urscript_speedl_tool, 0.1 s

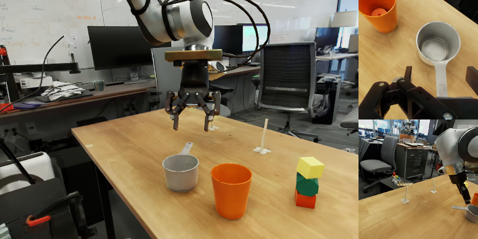R 18 196 542, -14 83 -54, -97 -1 25, 76. Camera 313, -2 30 95, 100 5 0

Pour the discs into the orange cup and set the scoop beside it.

speedl(in_tool([0.075, -0.039, -0.004, -0.01, -0.31, 0.00]), a=5)
rq_move(0)
